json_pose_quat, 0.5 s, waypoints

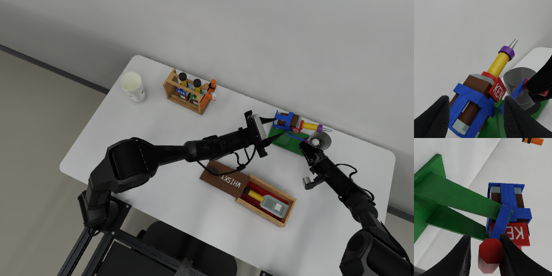R 463 -219 121, 56 78 -29, -6 38 92, 22. L 453 -98 195, 72 -68 -15, -69 -68 -23, 42. Camera 109 -19 869, 31 14 -94, 42 -91 0
{"right": {"position": [0.463, -0.219, 0.121], "rotation": [0.259, 0.139, 0.790, 0.538], "gripper": 0.022}, "left": {"position": [0.453, -0.098, 0.195], "rotation": [0.168, 0.667, -0.361, 0.630], "gripper": 0.042}}

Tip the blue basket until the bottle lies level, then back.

{"right": {"position": [0.462, -0.217, 0.100], "rotation": [0.250, 0.147, 0.800, 0.525]}, "left": {"position": [0.452, -0.098, 0.195]}}
